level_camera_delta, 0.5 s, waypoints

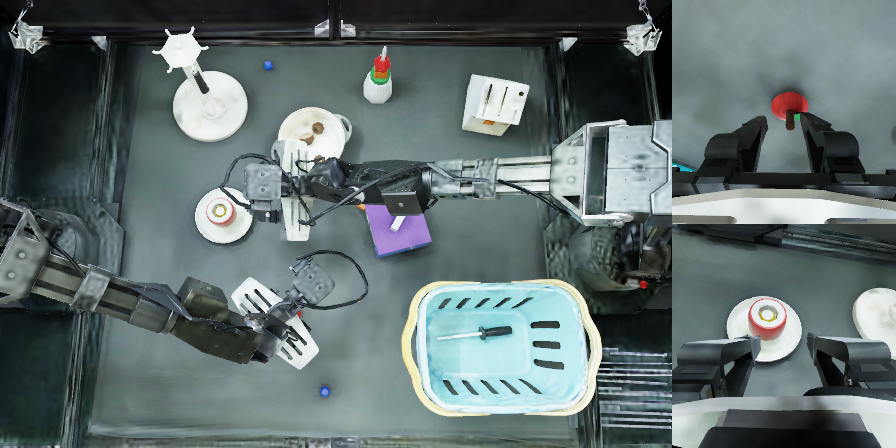R -133 756 206, -80 60 9, -1 -16 99, 38. L -75 811 16, 19 97 18, -70 1 72, 34. Camera 850, 0 98 21, 100 0 0

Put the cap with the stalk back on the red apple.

R630482519512441458499 L496503505500498501501
